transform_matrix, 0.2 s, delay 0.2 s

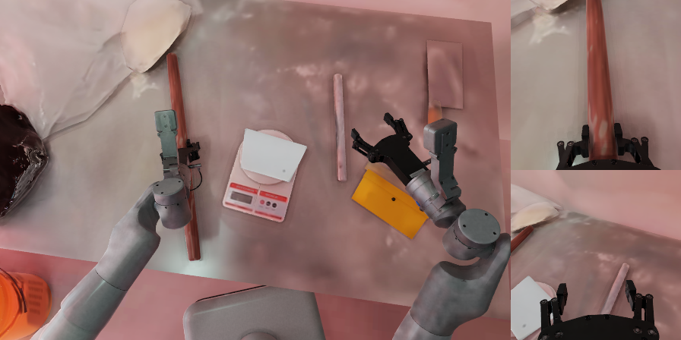R 465 -326 210, 92 25 -29, 26 -97 -1, 70. L 582 78 24, 74 -3 -68, -4 -100 0, 29. Camera 230 -39 877, 28 -6 -96, -20 -98 0
right matrix: 0.279 0.258 0.925 0.465 0.061 -0.966 0.252 -0.326 0.958 -0.014 -0.285 0.210; gripper: 0.070
left matrix: 0.676 -0.039 0.736 0.582 -0.023 -0.999 -0.031 0.078 0.737 0.004 -0.676 0.024; gripper: 0.029

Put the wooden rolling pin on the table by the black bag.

left matrix: 0.681 -0.039 0.731 0.578 -0.024 -0.999 -0.031 0.078 0.732 0.003 -0.681 0.027; gripper: 0.000
